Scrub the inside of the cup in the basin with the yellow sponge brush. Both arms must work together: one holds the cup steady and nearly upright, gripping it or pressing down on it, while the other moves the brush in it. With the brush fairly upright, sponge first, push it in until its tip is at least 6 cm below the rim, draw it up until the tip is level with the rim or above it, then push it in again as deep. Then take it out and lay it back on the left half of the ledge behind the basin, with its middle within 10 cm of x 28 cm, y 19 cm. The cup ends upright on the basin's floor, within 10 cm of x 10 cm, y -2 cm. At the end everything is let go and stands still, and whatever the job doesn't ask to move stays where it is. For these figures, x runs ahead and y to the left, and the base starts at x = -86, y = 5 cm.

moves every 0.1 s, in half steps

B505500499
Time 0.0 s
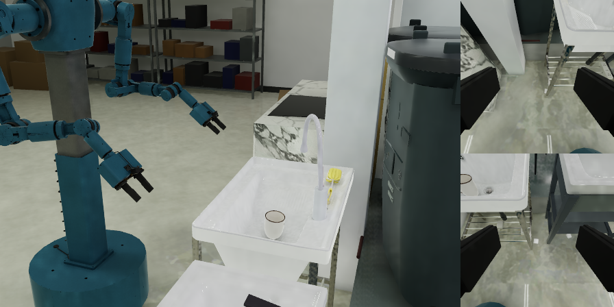C520 R429664603569568474465499406072e305624641 L488670800573563473465500406072e364626851 E500545

B510499498
B515499497
B518498496
B519498496
B519498497
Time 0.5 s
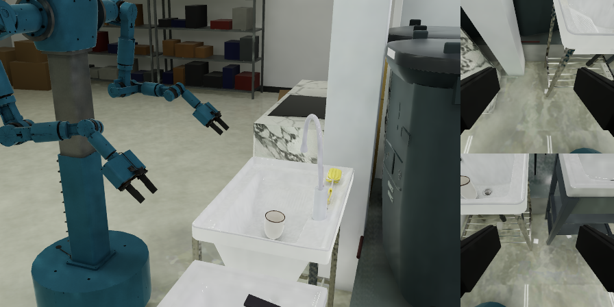C520 R433664601568568474465499406072e308624640 L492670798573563473465500406072e368626850 E500545

B519498496
B518498496
B518498496
B518497496
B519497496
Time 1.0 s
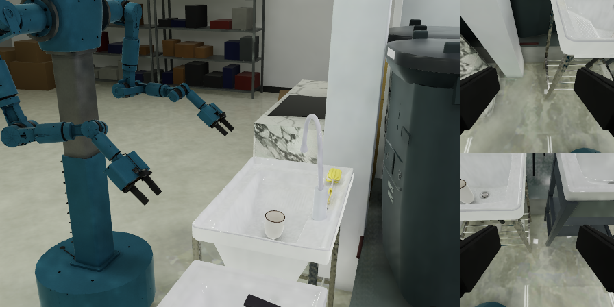C520 R437664597568568473464499407072e313624638 L498670794572563472464500407072e374626847 E500545

B519497495
B519498495
B519498495
B519498496
B519498496
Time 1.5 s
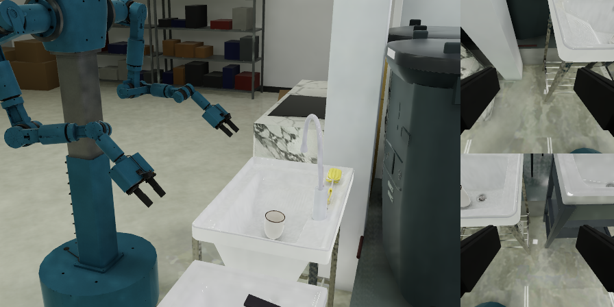C520 R440664594568568472463499407072e317624635 L503670790572563472463500407072e380626844 E500545

B519498496
B518498496
B518498496
B518497495
B518497495
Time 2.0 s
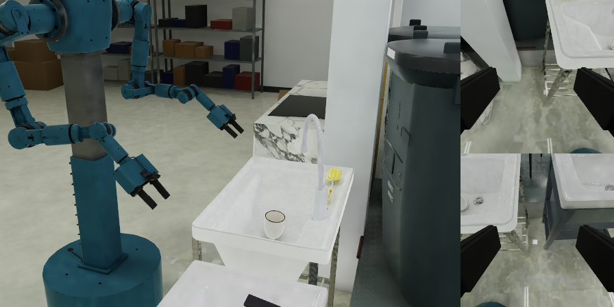C520 R445664590568568472462499407072e321624633 L510670785572563471462500407072e387626841 E500545

B519497495
B519498496
B519498496
B519498496
B519498495
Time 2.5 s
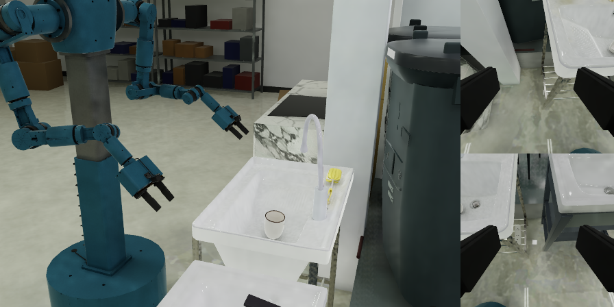C520 R448664587567568471461499408072e325624630 L515670781571563470461500408072e393626838 E500545

B518498495
B518498496
B518498496
B519498496
B519497496
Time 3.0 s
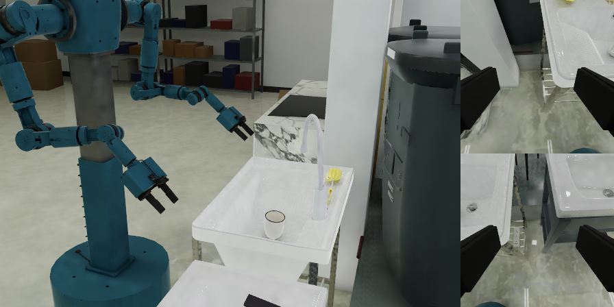C520 R452664583567568470460499408072e330624628 L521670777571563469460500408072e400626834 E500545

B519497495
B519497495
B519498496
B519498496
B519498496
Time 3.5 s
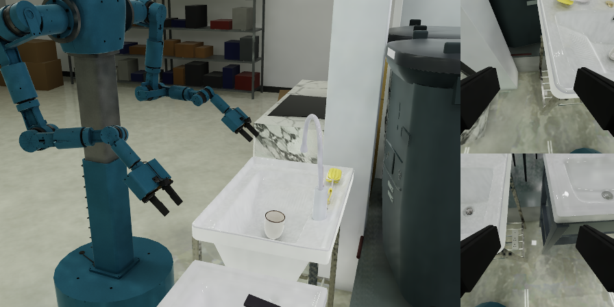C520 R456664579567568470459499409072e334624625 L527670772571563469459500409072e406626831 E500545

B518498496
B518498495
B518498495
B519498495
B519498496
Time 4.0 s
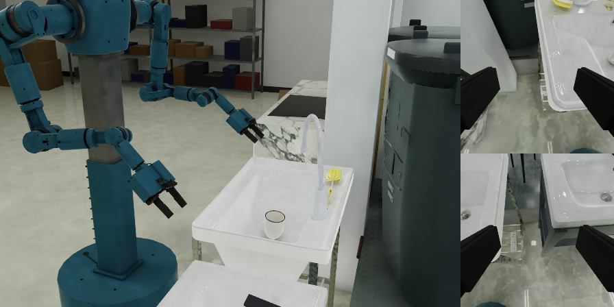C520 R460664575566568469458499409072e338624623 L533670767570563468458500409072e413626828 E500545

B519497496
B519497496
B519497496
B519498495
B518498495
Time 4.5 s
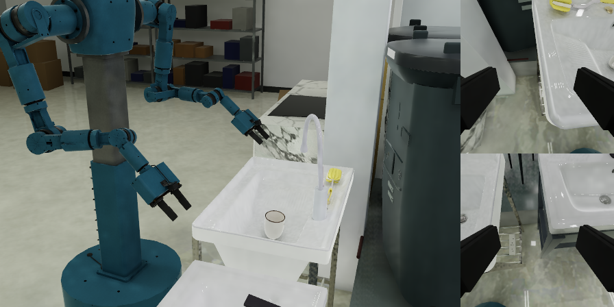C520 R463664571566568468457499410072e343624620 L539670762570563467457500410072e419626824 E500545

B518498495
B518498496
B519498496
B519498496
B519498496
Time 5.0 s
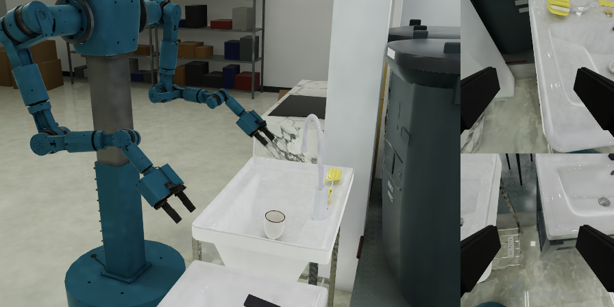C520 R467664567566568467456499410072e347624617 L544670758570563466456500410072e425626821 E500545

B519498496
B519498495
B519498495
B518497495
B518497496
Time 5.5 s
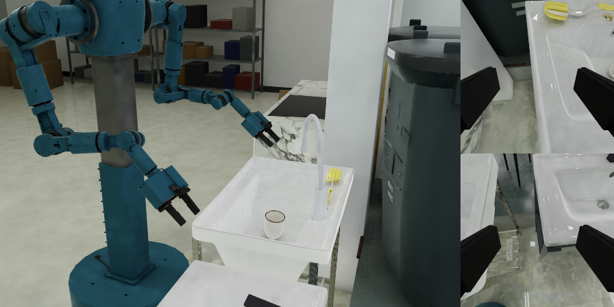C520 R470664563565568467455499411072e351624614 L550670753569563466455500410072e432626817 E500545

B518497496
B519498496
B519498496
B519498495
B519498495
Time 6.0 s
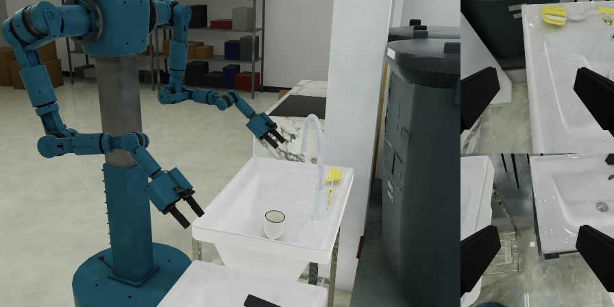C520 R474664559565568466454499411072e355624612 L555670748569563465455500411072e438626813 E500545

B519498495
B519498496
B519498496
B518498496
B518498496
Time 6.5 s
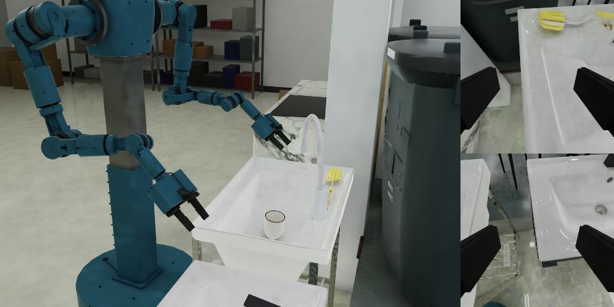C520 R478664555565568465453499411072e359624609 L561670743569563464454500411072e444626810 E500545

B518498495
B519498495
B519498495
B519498496
B519497496
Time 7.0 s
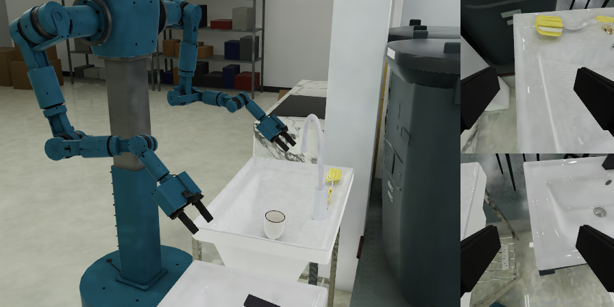C520 R481664551564568465453499412072e362624606 L566670739568563463453500412072e450626806 E500545

B519497496
B519497496
B519498496
B518498495
B518498495
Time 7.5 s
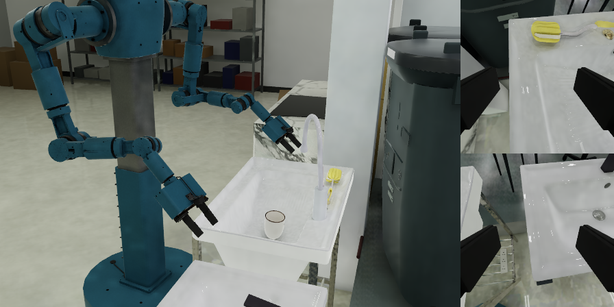C520 R484664546564568464452499412072e367624603 L572670733568563463452500412072e456626802 E500545

B518498496
B519498496
B519498496
B519498496
B519498495
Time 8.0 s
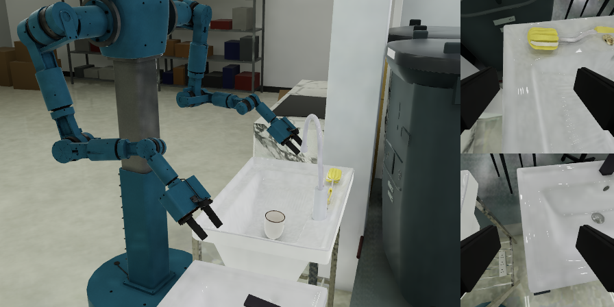C520 R487664543564568463451499413072e371624600 L576670729567563462451500413072e462626799 E500545

B519498495
B519498495
B519498496
B518498496
B518498496
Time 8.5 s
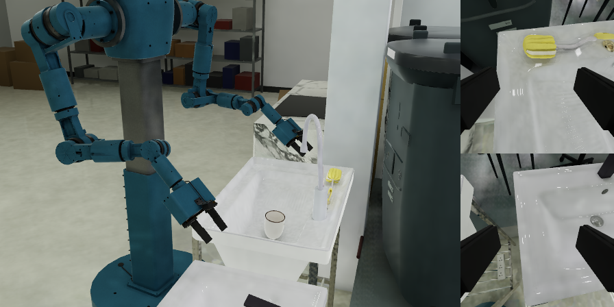C520 R491664538563568463450499414072e375624597 L582670723567563461450500413072e468626794 E500545

B518498496
B519498496
B519498495
B519497495
B519497495
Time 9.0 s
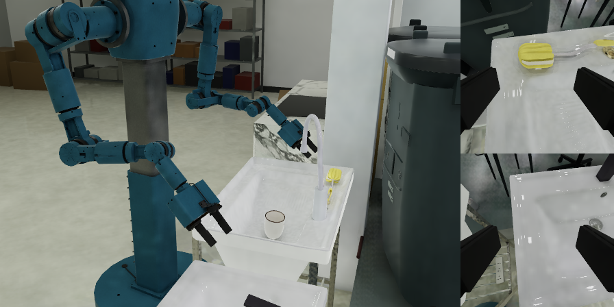C520 R494664534563568462449499414072e378624594 L587670718567563461449500414072e474626791 E500545

B519497496
B519498496
B519498496
B518498496
B518498496
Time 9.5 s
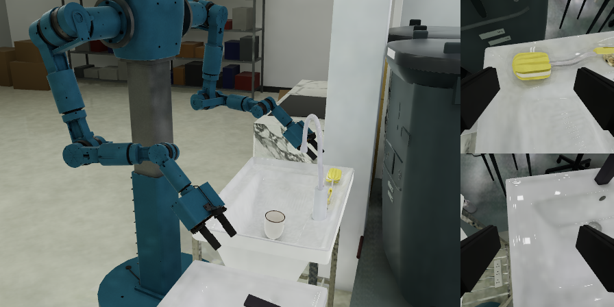C520 R497664530562568461448499415072e382624591 L592670713566563460448500414072e479626787 E500545

B513498497
B509499498
hold
hold
hold
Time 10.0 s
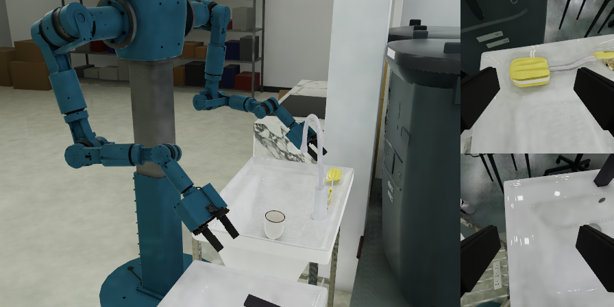C520 R499664528562568461448499415072e384624591 L595670710566563460448500415072e484626785 E500545

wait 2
R505500513495500496500 L501492495504506502500
R510500524489500493500 L501486490508512502500
R516504551482498485500e470508543 L506472483514520504500
R523506570478496478500e468510568 L506466478518528508500
R523512584479490480500 L512458477519530505493
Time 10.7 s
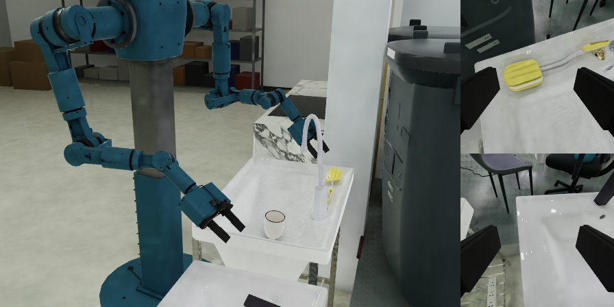C520 R505663539572551453449493414072e380625603 L594665706555572457433506426071e499623790 E500545

R529508592480486477500 L512460477519530505493
R528508595483478480500 L509460476519530505494
R529510597488474484500e507494584 L509458476521530504500
R526504587492472486500 L509460476520530507495
R528502590496468489500 L511460475520530507495
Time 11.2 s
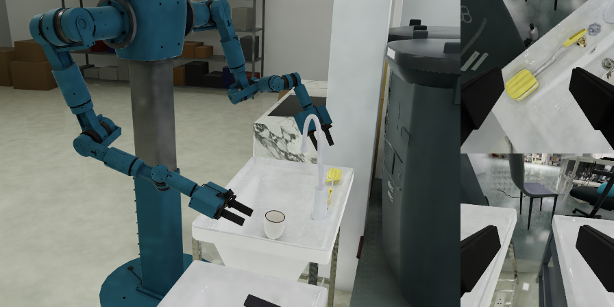C520 R513663565590530468470489405072e379625622 L595655699537583458414513451063e525611790 E500545

R524498581497466490500 L512458477519528505494
R522498577499464494500 L511458475519528505500
R522496573499464498500 L511458475519530505495
R520496569498464501500 L509458476520530507500
R520494569499464503500 L509460476520528507495
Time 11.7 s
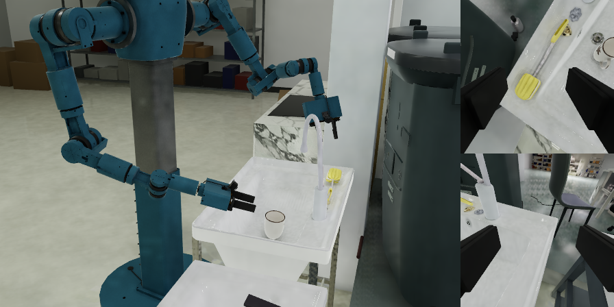C520 R519663586596527499502490401072e375625605 L597645694520593468403514480056e546595780 E500545

R518494566500464504500 L510458473517528506500
R518492566500462507500 L511458475517530506495
R519492563499464510500 L511458475520530507495
R518492562499464510500 L508460474520528507494
R518490562500464512500 L507458473517528506500
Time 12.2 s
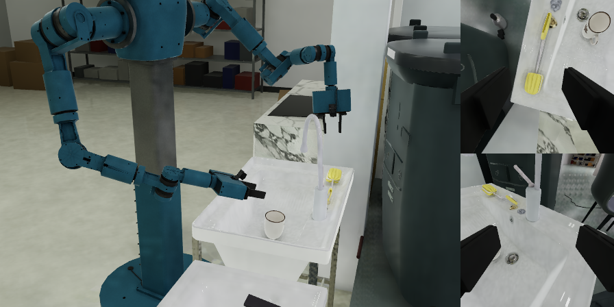C520 R524660605588534533537494407072e384618576 L599636688506598483401508511049e557578764 E500545

R520486565498466513500 L507458473517528506495
R518486562496468514500 L508460474520528507500
R521484567496468516500e600428422 L507468477515522505500
R521484564495468519500e610422438 L504476484508514502500
R519484563494470522500 L501488495505508501500
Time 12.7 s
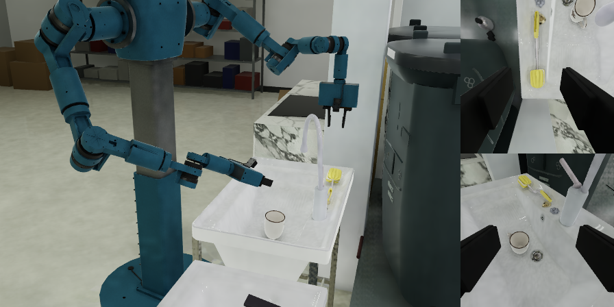C520 R528657623567548556563502422072e408601558 L600628682499600496405500532045e561564748 E500545

R522480564492474521500
R521478567490476522500
R522482564488478523500
R518484550491484517500
R513486534493490511500
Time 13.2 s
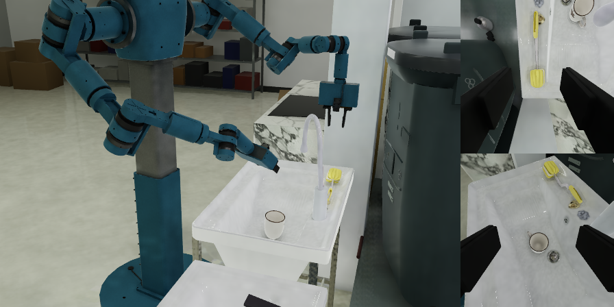C520 R533653639545564562576510435072e433584559 L600628682499600496405500533045e561563747 E500545

R506494518496494505500
R502498503
hold
hold
hold
R501512502e502512499 L502514499e500514500
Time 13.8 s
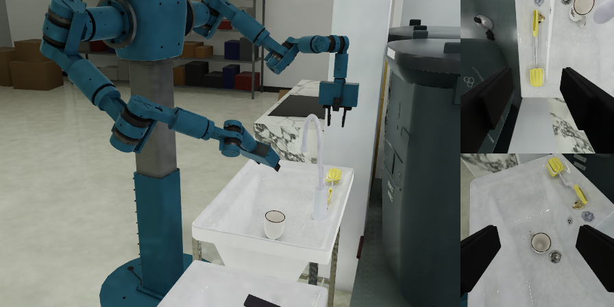C520 R534652641542565563577510437072e437582560 L600628683499600496405500532045e561563748 E500545

R500528500e502526499 L500528500e500528500
R500532500e501534495 L497532499e502536503
R500536500e501538495 L502536499e504540502
R498534501e504540491 L500534500e506540506
R500536500e502542492 L500536500e506544506
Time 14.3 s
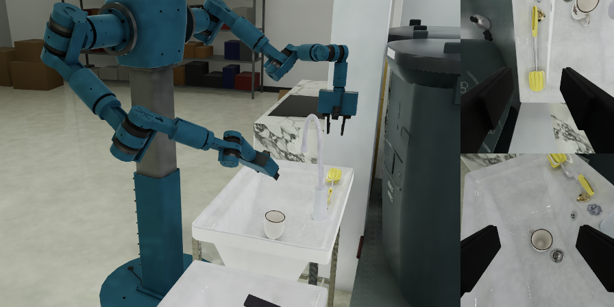C520 R534661641542565563577511437072e437590561 L600637682499600497405500533045e560571747 E500545

R502536499e501540495 L500536500e505542504
R500536500e501538497 L500536500e502538503
R500530500e502536492 L498532501e505538504
R500536500e502540492 L500536500e505542504
R500536500e502538496 L502536499e504540502
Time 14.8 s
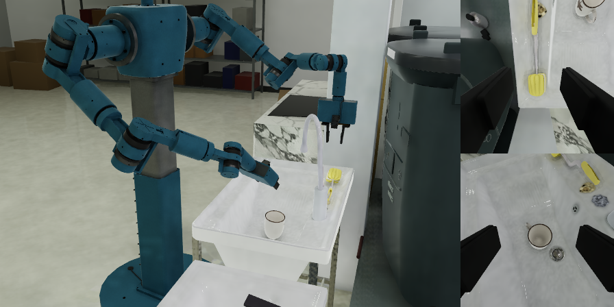C520 R534670641542566563577510437072e437599561 L600645683499600497405500532045e560580747 E500545

R498532501e502538492 L500534500e505538504
R500536500e502542492 L500536500e505542504
R500536500e502540496 L500536500e502542503
R499534503e504540491 L500534500e506540506
R502536499e504542491 L500536500e506542506
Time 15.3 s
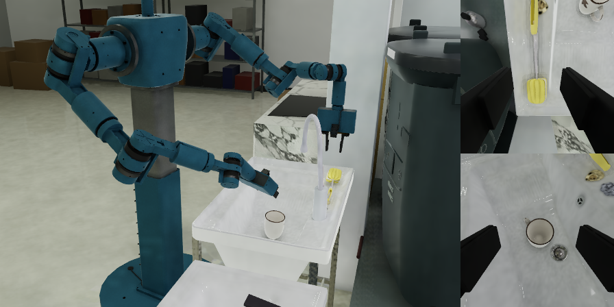C520 R534679641542565563577511437072e437608561 L600654682499600496405500533045e560589747 E500545

R500536500e503540494 L500536500e505542504
R500536500e501538497 L501536502e502540503
R498532501e502538492 L499534503e506538506
R500536500e502540492 L500536500e505540504
R500536500e502538496 L502536499e502540503
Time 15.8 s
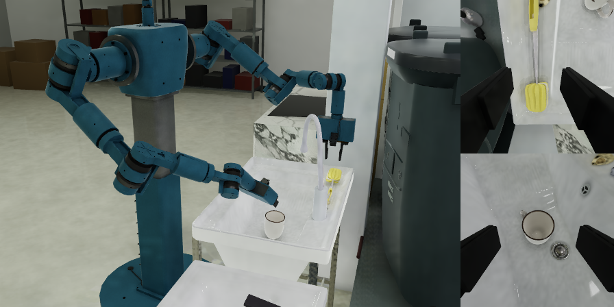C520 R534687641542566563577510437072e437616561 L600663683499600497405500532045e560597747 E500545

R499532503e502538492 L499534498e505540504
R500536500e502542492 L500536500e505542504
R500536500e501540495 L500536500e503540505
R500534500e504538491 L498534501e506540506
R500536500e504542491 L501536502e506544506
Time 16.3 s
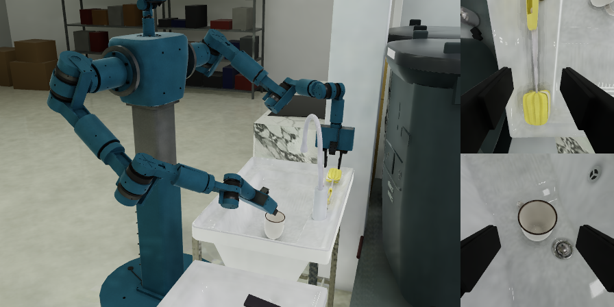C520 R534697641542566563577511437072e437625561 L600672682499600496405500533045e560606747 E500545

R500524500e501528495 L502524499e504528502
R500512500e501514497 L502512499e501514502
R500504500e501506497 L500504500e502508503
R500504500e502508496 L500504500e502508503
R500506500e501508495 L500504500e504510502
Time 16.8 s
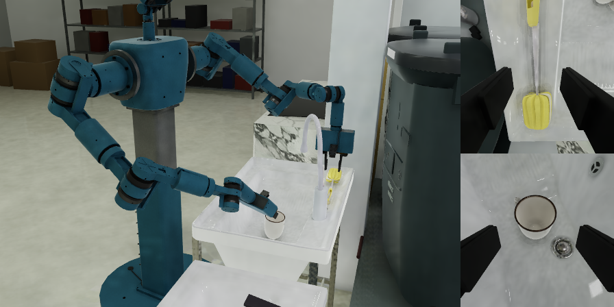C520 R534699641542566563577510437072e437628561 L600674683499600497405500532045e560609747 E500545

R500506500e501510495 L500506500e505510504
R500506500e503510494 L499506498e505510504
R500506500e502510492 L500506500e505512504
R500506500e502512492 L500506500e506514506
R500504500e503512489 L498506501e506514506
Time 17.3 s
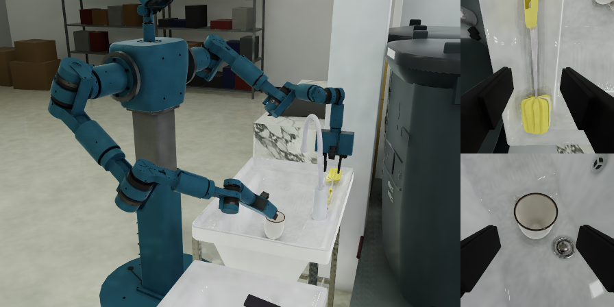C520 R534700641542565563577511437072e437629561 L599676682498600496406500533045e560610747 E500545

R500508500e501510495 L500508500e502512503
R500506500e501506497 L500506500e501508502
R500506500e501508497 L500506500e502508503
R500506500e501508497 L500506500e502508503
R500504500e501508495 L500506500e504510502
